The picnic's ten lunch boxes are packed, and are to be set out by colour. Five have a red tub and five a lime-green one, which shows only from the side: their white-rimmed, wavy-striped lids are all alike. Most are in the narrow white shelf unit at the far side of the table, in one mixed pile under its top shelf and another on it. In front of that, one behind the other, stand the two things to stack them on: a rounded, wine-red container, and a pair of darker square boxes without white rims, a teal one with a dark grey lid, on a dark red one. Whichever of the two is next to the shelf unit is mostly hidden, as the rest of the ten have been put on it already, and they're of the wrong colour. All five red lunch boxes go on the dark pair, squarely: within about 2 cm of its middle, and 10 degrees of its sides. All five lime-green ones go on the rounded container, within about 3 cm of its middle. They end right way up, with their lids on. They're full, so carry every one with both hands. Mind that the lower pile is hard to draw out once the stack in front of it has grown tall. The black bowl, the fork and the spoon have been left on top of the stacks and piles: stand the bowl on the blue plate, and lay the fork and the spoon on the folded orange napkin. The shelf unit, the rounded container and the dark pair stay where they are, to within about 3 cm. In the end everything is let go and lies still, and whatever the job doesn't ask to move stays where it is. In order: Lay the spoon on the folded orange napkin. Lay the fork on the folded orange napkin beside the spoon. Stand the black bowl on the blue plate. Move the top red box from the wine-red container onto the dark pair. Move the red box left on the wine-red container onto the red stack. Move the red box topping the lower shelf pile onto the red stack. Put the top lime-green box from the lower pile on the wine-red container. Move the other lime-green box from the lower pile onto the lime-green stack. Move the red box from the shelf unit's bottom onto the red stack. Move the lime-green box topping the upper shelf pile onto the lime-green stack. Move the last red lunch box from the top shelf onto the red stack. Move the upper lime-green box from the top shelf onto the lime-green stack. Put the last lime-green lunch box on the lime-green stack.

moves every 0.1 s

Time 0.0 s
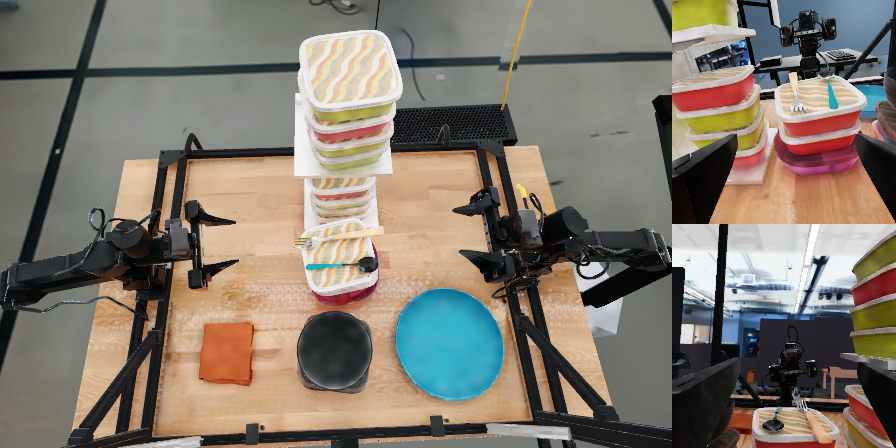C567 R556666318407464497497499600080 L446688320598508516515514402080

L514500496499501506492
L529500492497501512492
L523497494498501508495
L523499494498501508489
L529502492497502513489
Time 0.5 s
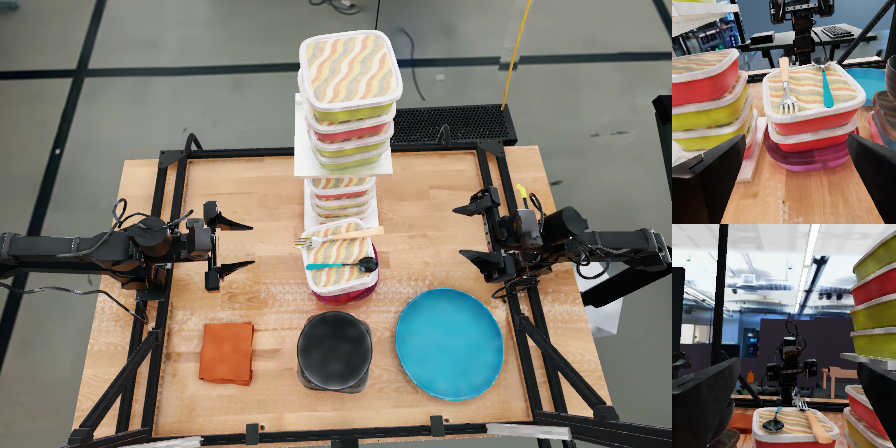C567 R556666318407464497497499600080 L457689317596525514511513401066

L531499491497502512493
L531500493497501513489
L533501491497502514490
L530499492497501512494
L530500491497501513489
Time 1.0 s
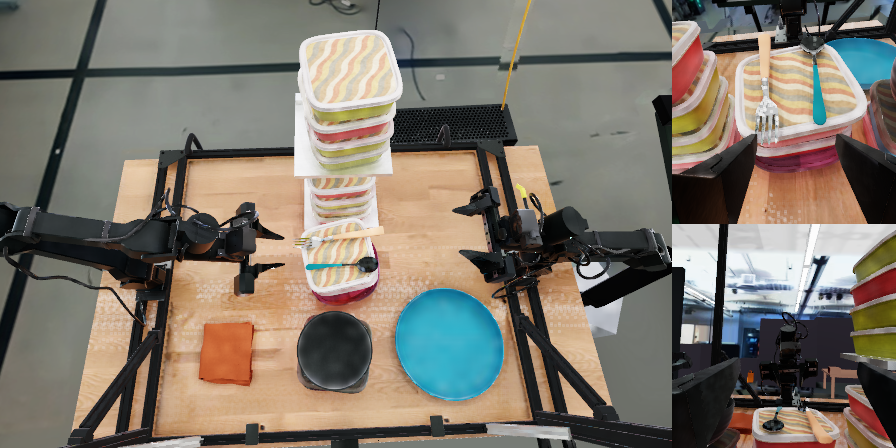C567 R556666318407464497497499600080 L471690315588546510506510401053

L533500491496502514489
L529500492497502513493
L528501492497501512489
L528501492497501512490
L526500492497501511494
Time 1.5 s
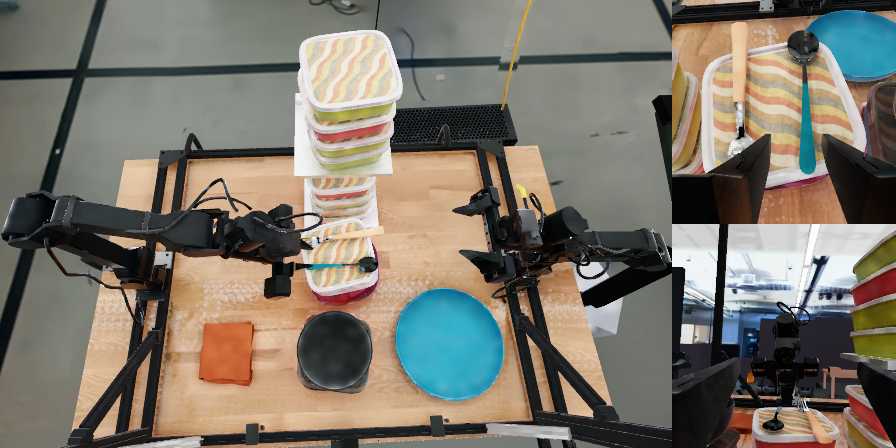C567 R556666318407464497497499600080 L488690311575566505502504400034

L519500494498501508500
L515500495498501506491
L513500496499501505491
L511500497499501505495
L509499498499500504500
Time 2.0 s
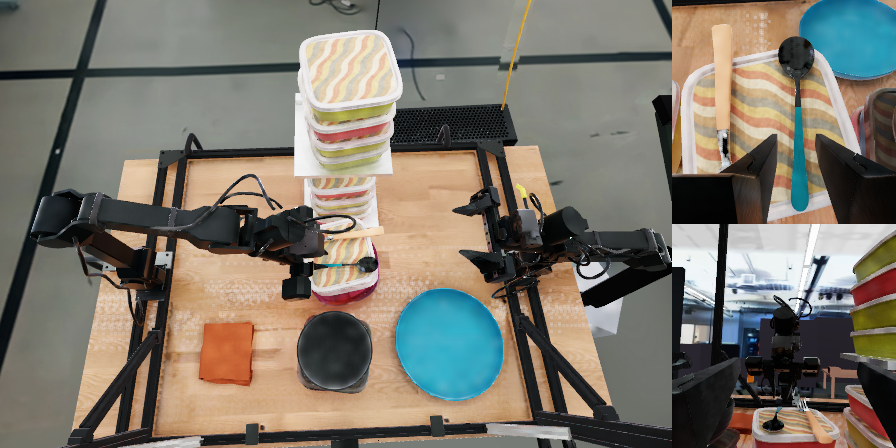C567 R556666318407464497497499600080 L495690309568574502501502400025

L508500497499500503500
L506500498
L505500499499500502500
L505501498499501503500
L505500498
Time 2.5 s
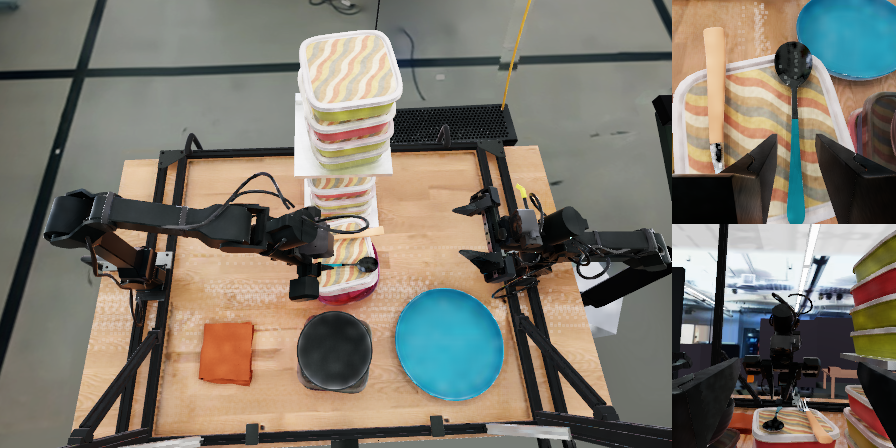C567 R556666318407464497497499600080 L498690309565576500500500400025

L505500498499500502500
L503500499
hold
hold
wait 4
L504506500
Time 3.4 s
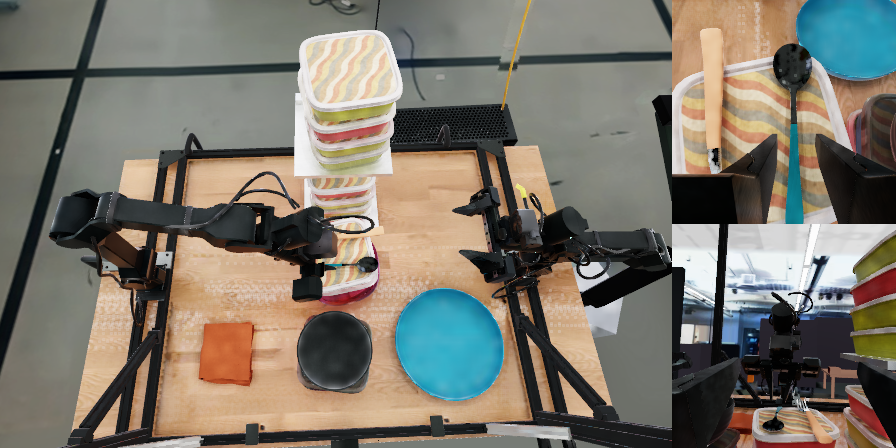C567 R556666318407464497497499600080 L499691309564577500500500400025

L508512500499499499500
L506516500
L502516501
L500510500
L500504500500500500475
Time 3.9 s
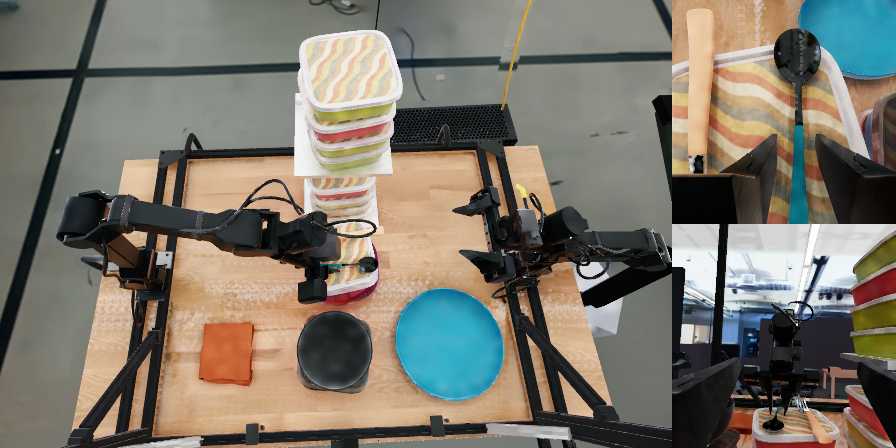C567 R556666318407464497497499600080 L501697309564577500502499400020

L500500500500500500475
L500501500500500500486
L500501500500500500493
L500499500500500500493
L499500500500500500493
L500494500
L500488500
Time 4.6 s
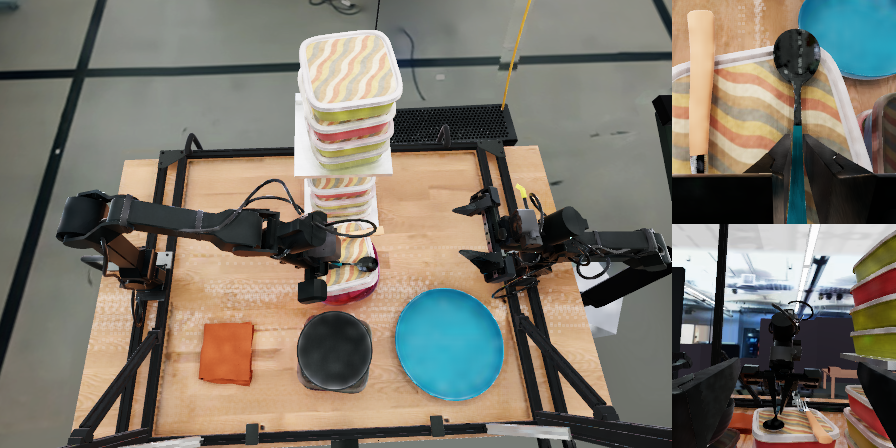C567 R556666318407464497497499600080 L501696309564577500502499400008

L500483500
L500483500
L500490500
L500495499
hold
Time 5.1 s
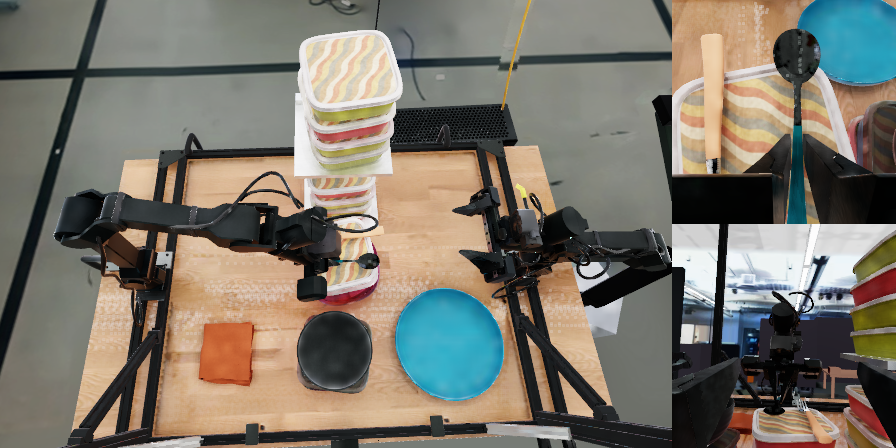C567 R556666318407464497497499600080 L501690309564577500502499400008

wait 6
L487500493
L474501486500500501493
L468501482500500502493
L467500483
L468500484501500502493
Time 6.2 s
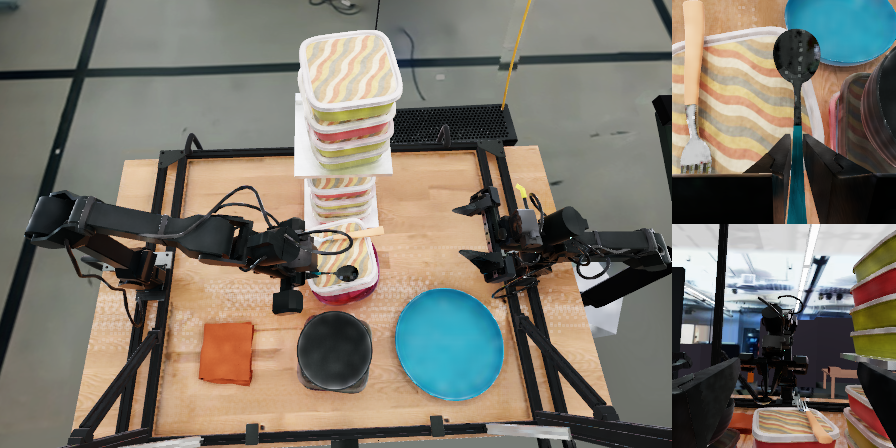C567 R556666318407464497497499600080 L489690302563577500501499400008

L469503483
L469505482500500502493
L469506482
L470510482500500502493
L471514482
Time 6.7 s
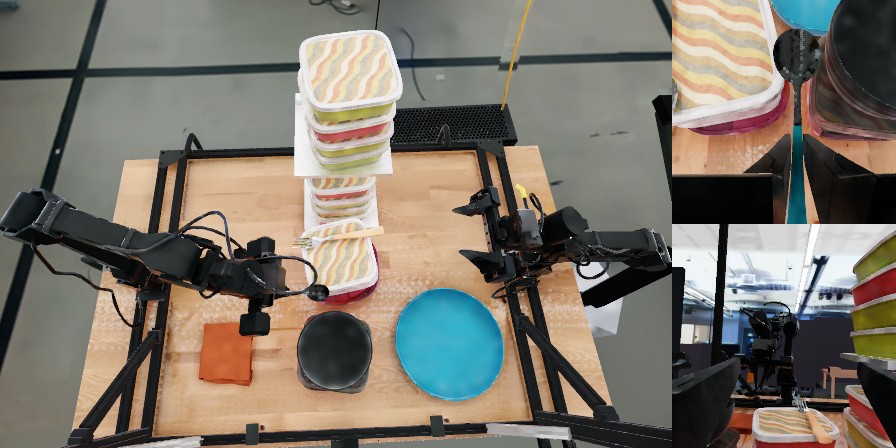C567 R556666318407464497497499600080 L473693292561579500501500400008

L472514483501499502493
L473517483
L475519483
L476521484500500501493
L476520483500500502493
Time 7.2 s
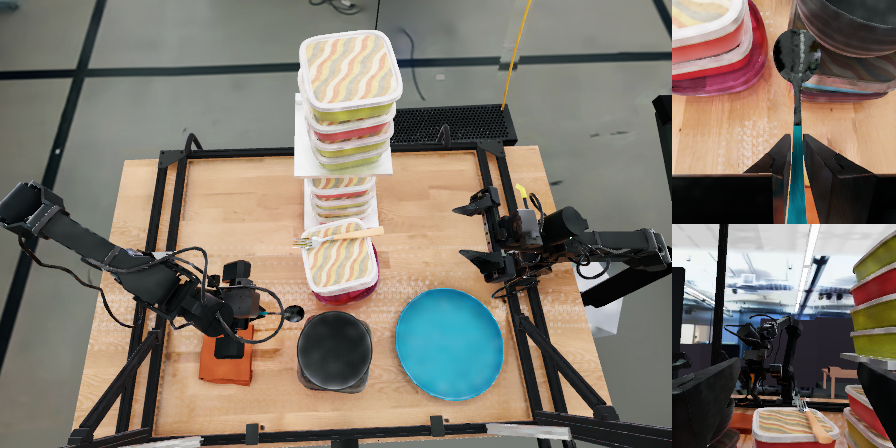C567 R556666318407464497497499600080 L460702283559580502502501400008

L475521483
L476520483501500501493
L476520483
L476520483501500501493
L476521483500499502493
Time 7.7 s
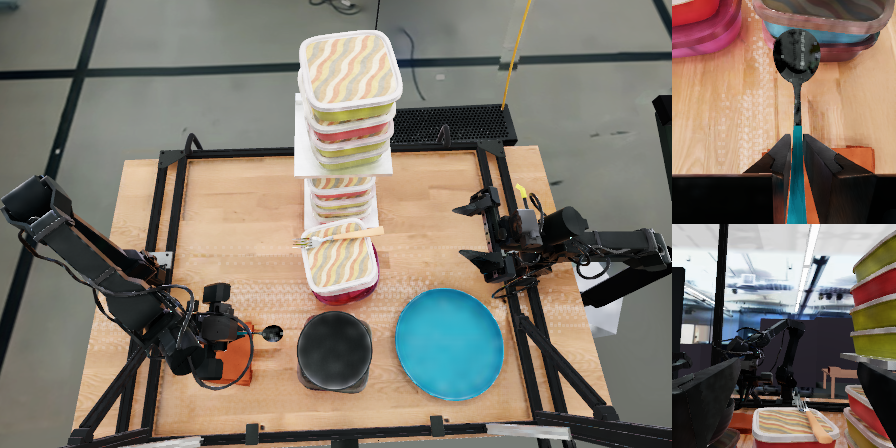C567 R556666318407464497497499600080 L448712274558581503502502400008

L476521483
L475521483500500502493
L476521483
L480522486
L484520489501499501493
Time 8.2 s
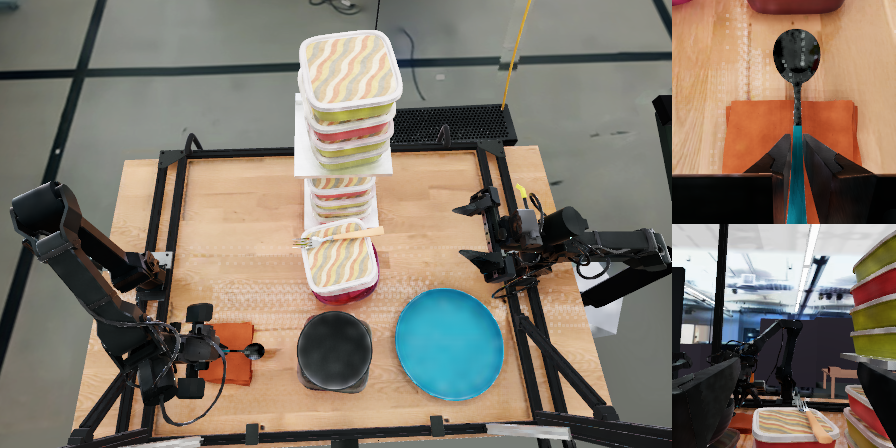C567 R556666318407464497497499600080 L437722266557582503502503400008

L488518492
L491514493
L493510495
L496508497
L499508500
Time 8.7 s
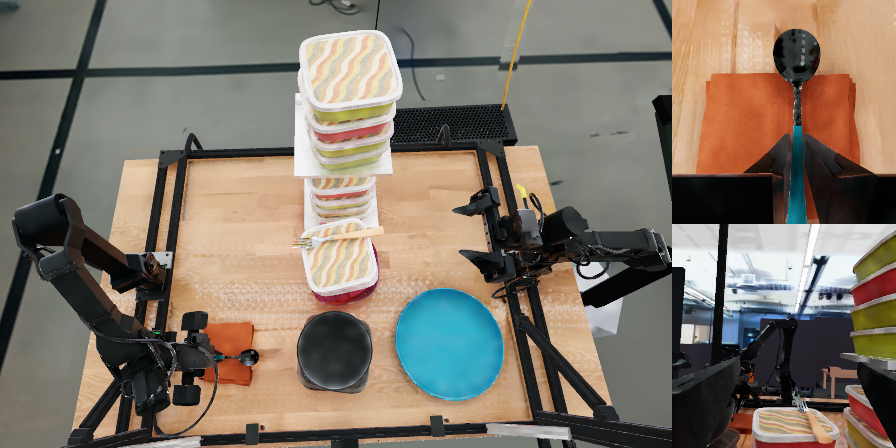C567 R556666318407464497497499600080 L434728263556583504503503400008

L500509500
L500507500
L500506500
L499505500
L499505500
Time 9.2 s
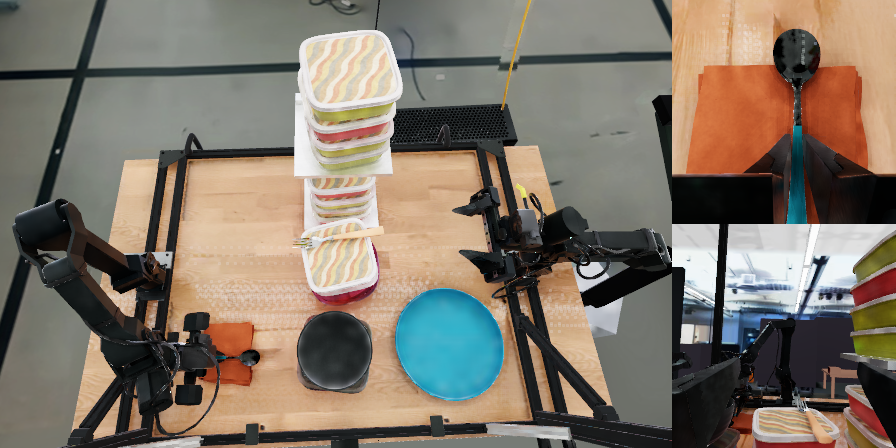C567 R556666318407464497497499600080 L434731263556583504503503400008

L499506500
L500504500
L500502500
hold
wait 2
L500501500500500500514
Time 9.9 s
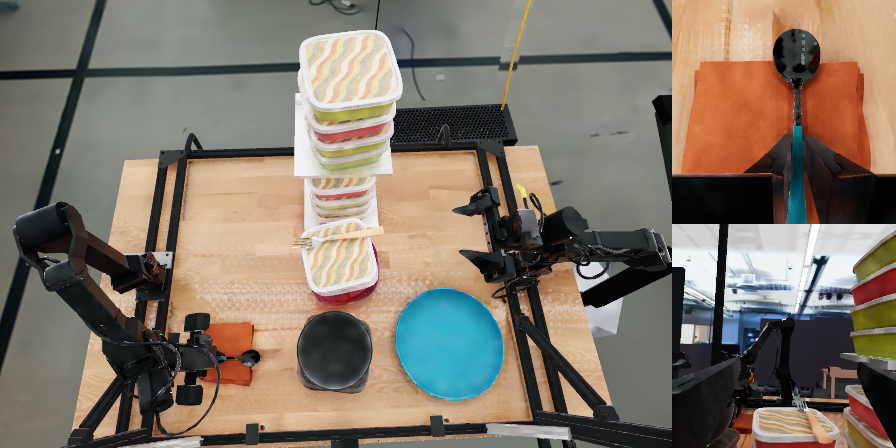C567 R556666318407464497497499600080 L434732263556582504503503400008

L500500500500500500512
L500500500500500500509
hold
hold
hold
L500486500
